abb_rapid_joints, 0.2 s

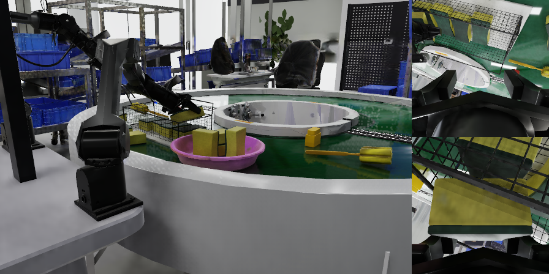R joints 47 133 -99 -68 56 79, 473 -18 97, 81 -26 -52, 5 92 -38, 51. L joints -3 68 -56 -17 42 -1, 321 247 240, 66 -22 -72, -1 95 -31, 68. Camera -315 -960 327, 65 72 -25, 74 -67 0
T_ROB_R: MoveAbsJ [47.1,132.9,-99.1,-67.6,55.5,78.6], vmax, fine, tool0;
T_ROB_R: g_MoveTo 51.2;
T_ROB_L: MoveAbsJ [-2.8,68.2,-56.0,-17.2,41.9,-1.5], vmax, fine, tool0;
T_ROB_L: g_MoveTo 67.9;

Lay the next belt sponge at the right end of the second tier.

T_ROB_R: MoveAbsJ [47.2,134.0,-98.6,-68.3,55.9,80.5], vmax, fine, tool0;
T_ROB_R: g_MoveTo 45.0;
T_ROB_L: g_MoveTo 69.2;
